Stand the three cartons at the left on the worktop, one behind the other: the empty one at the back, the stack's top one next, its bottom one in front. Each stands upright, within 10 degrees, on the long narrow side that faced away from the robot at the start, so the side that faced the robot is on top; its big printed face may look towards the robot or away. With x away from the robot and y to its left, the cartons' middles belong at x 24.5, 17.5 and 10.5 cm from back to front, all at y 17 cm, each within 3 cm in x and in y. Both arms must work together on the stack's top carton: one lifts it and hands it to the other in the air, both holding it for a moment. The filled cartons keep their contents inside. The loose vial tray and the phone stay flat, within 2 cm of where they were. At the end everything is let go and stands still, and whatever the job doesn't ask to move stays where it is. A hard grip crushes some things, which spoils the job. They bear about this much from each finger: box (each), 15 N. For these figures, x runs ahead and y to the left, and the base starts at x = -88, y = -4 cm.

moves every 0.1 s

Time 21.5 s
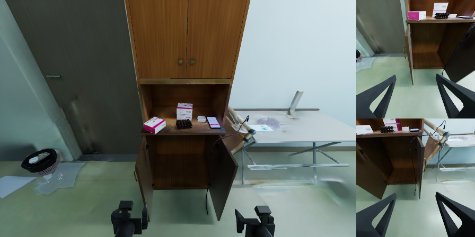C532 R576662322498538593600503501089e572649163 L456659326500534594600501500089e461650166 E500531

R488495508500493498460 L501495502500503502460 B500500502
R475489516500486496460 L503488505500506505460
R478487516501487497460 L503489505500505505460
R481484518502488496460 L503485507501505505460
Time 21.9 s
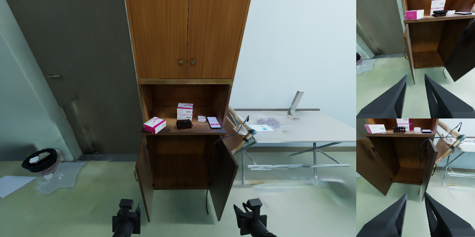C532 R568659327486538591599500516031e580651169 L455657326502536593600505495031e456650167 E500531

R475486518501486496461 L505484508500507505461
R477490514501488497477 L505486506500506504477
R481486517502488496500 L502485507501506505500
R477485519501486495500 L504485506500506505500
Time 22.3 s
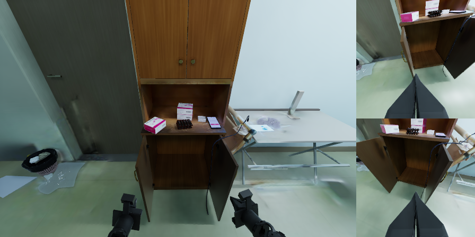C532 R561656331474539588595497530000e587653176 L456654328507537593599510489000e451651170 E500531

R479490514500488496500 L504488505500505504500
R481484518502488496500 L503484507501506505500
R477486518502485495500 L505485507500507505500
R478490514501487496500 L505487506501506504500
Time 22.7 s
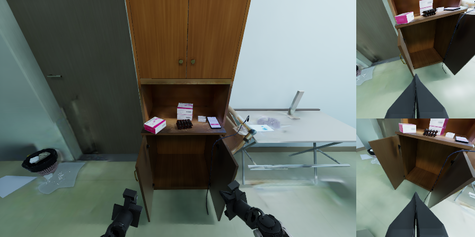C532 R549653337456541580586492551000e597654191 L457650330512539591597516481000e443651174 E500531

R483485518502489496500 L503485506501505505500
R478485520501486495500 L505485506500507506500
R477490514501488496500 L505487505500506504500
R481484519502488496500 L503484506501505505500
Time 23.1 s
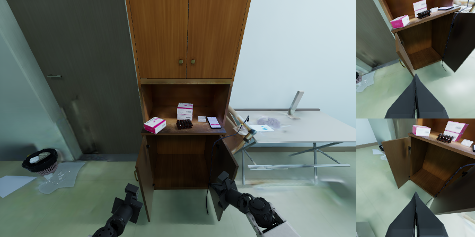C532 R541649342446543572576489564000e604653204 L458647332516540590594521474000e436651178 E500531

R478485520502486496500 L504485506500506505500
R479490515500488496500 L505488504500506504500
R481483519502488496500 L503485506501506505500
R476483519502485496500 L504485506500507506500
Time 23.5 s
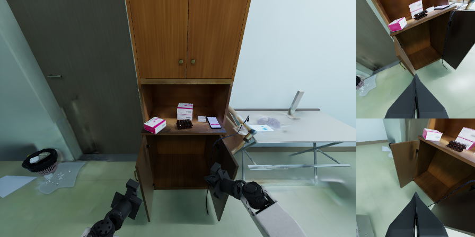C532 R532645348435546561562486577000e609651220 L459643334520542588591526467000e429650183 E500531

R479490515501488496500 L504488505500505504500
R480484519502488496500 L503485506501505505500
R476482520502485496500 L505486505501506505500
R479488516501488497500 L505488504500506504500
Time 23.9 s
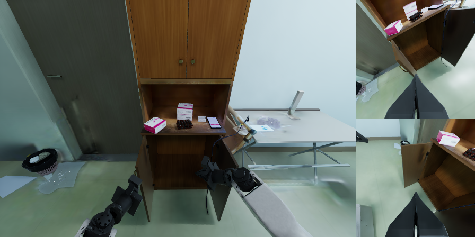C532 R522642354428550548547484587000e611647236 L460640336524544587586531461000e422648188 E500531

R479483521503488497500e500485545 L502486505500506505500
R474482521502485496500 L504485506500507506500
R477488515501487496500 L503487505501505505500
R479483519502487497500e493483542 L503486505501505505500
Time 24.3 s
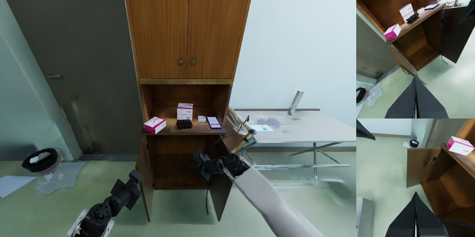C532 R515639359423553535530482594000e611641251 L460635338526546585582537455000e414646194 E500531

R486486514502492498500 L504491502500504503500
R482486515502491497500 L505490503500505504500
R483491507501492498500 L503491503500504503500
R487496507501494498500 L503492502501503502500
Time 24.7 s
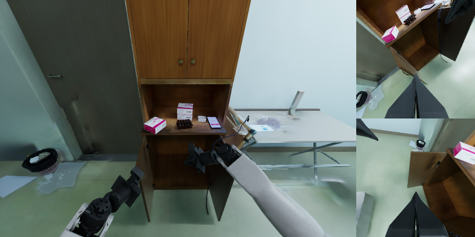C532 R509636364421555526519481596000e608636263 L460633339528547583578539451000e410644198 E500531

R483487513502491498500 L503491503500504503500
R475487514501485497500 L505488504500507505500
R480488515501490497500 L503489504500505505500
R485483512503494500500 L499490504501502503500
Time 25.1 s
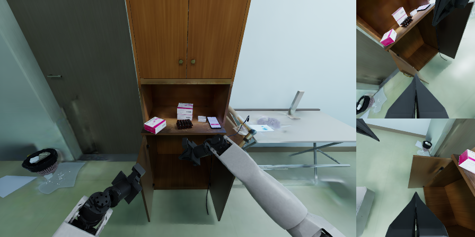C532 R502632368420557516505480598000e604631273 L461630341531549581573543447000e404641203 E500531

R482486510502491499500 L503491503500503503500
R479493512500488497500 L505491503500506504500
R478491515500488496500 L504489504500506505500
R481483509502492499500 L499490504501503503500
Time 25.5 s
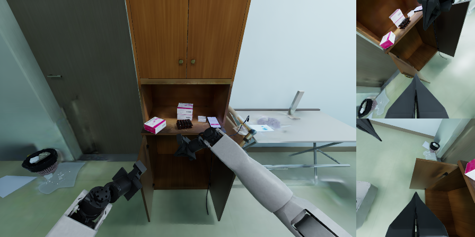C532 R496630372420560504491481598000e598625282 L462627342533551580568545443000e401639207 E500531

R486486508502494499500 L501492503501502502500
R487493505501494499500 L504495501500503502500
R489498507500494498500 L504496501499504503500
R489496505501495499500 L501494502500503503500
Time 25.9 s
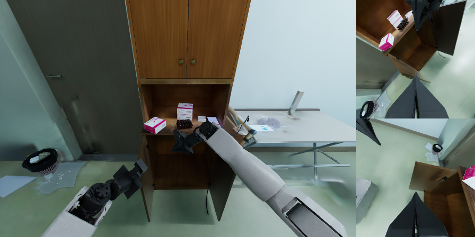C532 R493628375421561499484481597000e594621287 L463626342535552578565546440000e398637209 E500531

R488494503501495499500 L500494502e498498506
R490494502501495499500 L502496501e500500504
R491495503501496499500 L503496500500502501500
R492496503501496499500 L502495501
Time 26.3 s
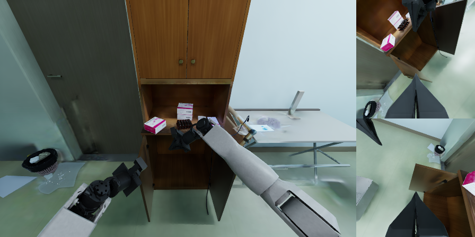C532 R490626377422562495479481596000e590618290 L462625343534553578564548440000e397636211 E500531

R492497502501496499500 L503496500500502502500
R494497501 L503498500
R496498499 L503499499
R498500498 L502499499
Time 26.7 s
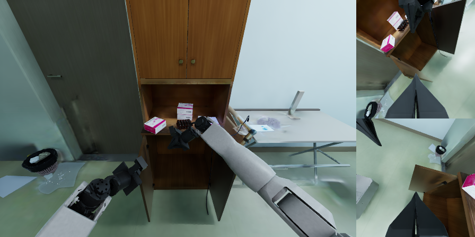C532 R489626377422562494477481595000e589616292 L462624343534553578563548439000e396636212 E500531

R498500498 L502499499
R498500498 L502499499
R498500498
R498500499
R498500499
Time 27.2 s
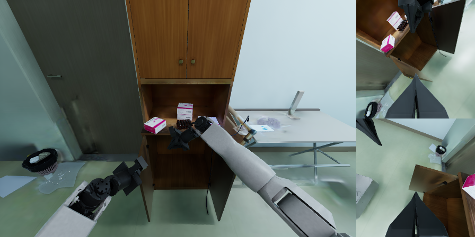C532 R489626377422563494477480595000e589616292 L463624343534553577562549439000e396635212 E500531

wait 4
B505501500
B510502500
B515502500
B519503500
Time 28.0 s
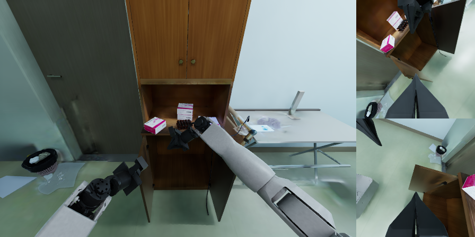C532 R489626377422563493476480595000e588616293 L463624344535553577562548439000e396635213 E500531

B521503500
B522503500
B522503500
B522503500
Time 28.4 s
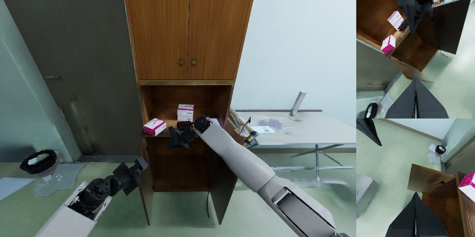C532 R487627378422563494477480595000e587617292 L461625344535553577562548439000e394636213 E500531

B522503500
B522504500
B522504500
B523504500
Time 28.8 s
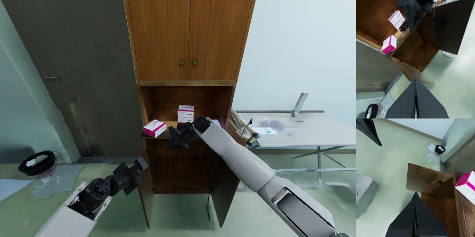C531 R487627380422563493476480595000e587618295 L461626346534553577562548439000e394637215 E500531

B523503500
B523503500
B522503500
B522503500
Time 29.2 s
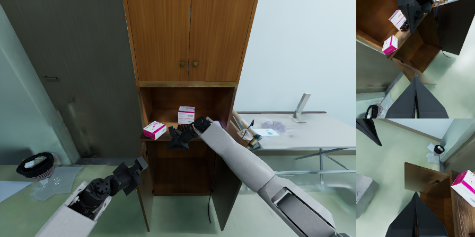C531 R487624381422563493476480595000e587615296 L461623347534553577562548439000e395634216 E500531

B522503500
B522504500
B522504500
B522504500
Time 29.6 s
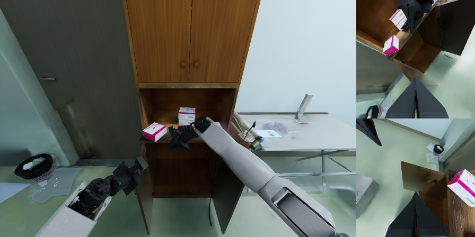C530 R487624382422563493476480595000e588614298 L462622349534553577563548439000e396633217 E500531

B522503500
B523503500
B523503500
B523503500
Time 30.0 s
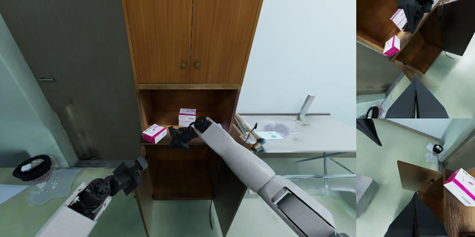C531 R485625381422563493476480595000e586616297 L460624348534553577563548439000e394635216 E500531

B523504500
B522504500
B522504500
B522503500
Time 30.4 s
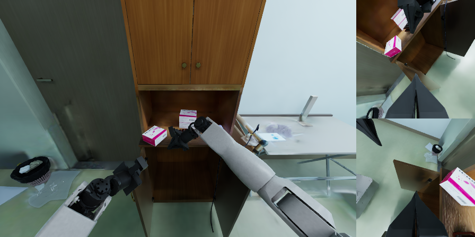C531 R485624379422563494476480595000e585615294 L459623345535553577562548439000e393634214 E500531

B522503500
B522503500
B522503500
B522503500
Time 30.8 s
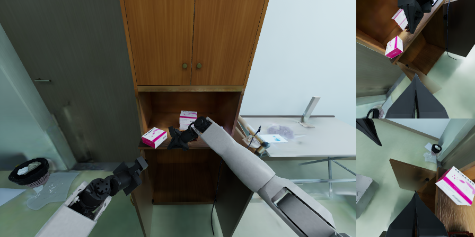C530 R486625381422563494477480595000e586616296 L460624348535553577562548439000e393635217 E500531

B522503500
B523504500
B523504500
B523504500
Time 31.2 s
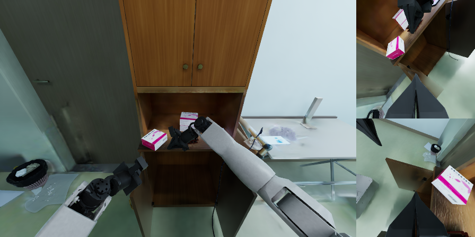C531 R486624381422563493476480595000e586614296 L460622347534553577563548439000e394633216 E500531

B522503500
B522503500
B522503500
B522503500
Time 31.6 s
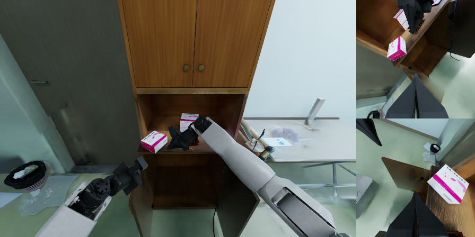C531 R487626378422563494476480595000e587616293 L461624344535553577562548439000e394635213 E500531

B522504500
B522504500
B522504500
B523503500
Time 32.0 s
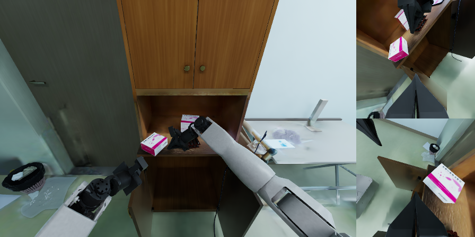C531 R481624381422563494476480595000e581615296 L455623347535553577562548439000e389634216 E500531

B523503500
B523503500
B522503500
B522504500
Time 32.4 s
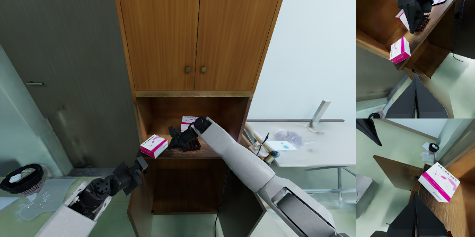C531 R484625379422563493475480595000e585616295 L459624345534553578563548439000e394635213 E500531

B522504500
B522504500
B522503500
B522503500
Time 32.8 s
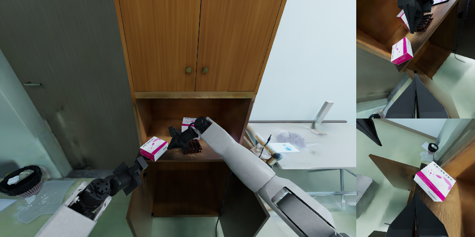C531 R486625380422563493476480595000e586616296 L460624346534553577563548439000e394635215 E500531

B522503500
B523503500
B523503500
B523503500
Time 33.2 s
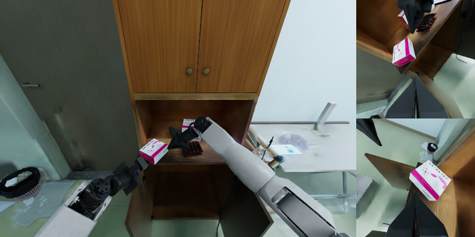C531 R484620380422563494476480595000e584611295 L458619346535553577562548439000e391630215 E500531

B523504500
B522504500
B522504500
B522503500
